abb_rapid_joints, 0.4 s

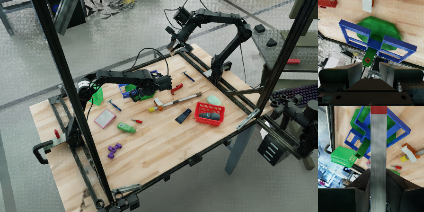R joints -43 64 63 -51 -24 116, 146 -202 244, 9 70 -71, -86 -31 -41, 14. L joints -14 114 95 -62 -50 -104, 22 32 174, 72 -31 -63, 9 93 -35, 30. Camera -791 462 1036, 57 -36 -74, -53 -85 0
T_ROB_R: MoveAbsJ [-43.1,63.8,62.9,-51.3,-24.4,116.1], vmax, fine, tool0;
T_ROB_R: g_MoveTo 14.0;
T_ROB_L: MoveAbsJ [-14.5,114.2,95.3,-61.9,-49.9,-103.7], vmax, fine, tool0;
T_ROB_L: g_MoveTo 29.6;

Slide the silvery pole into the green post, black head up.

T_ROB_R: MoveAbsJ [-42.4,66.1,60.6,-33.0,-33.1,133.9], vmax, fine, tool0;
T_ROB_R: g_MoveTo 0.0;
T_ROB_L: MoveAbsJ [-11.9,106.4,81.3,-30.0,-56.6,-71.9], vmax, fine, tool0;
T_ROB_L: g_MoveTo 30.0;
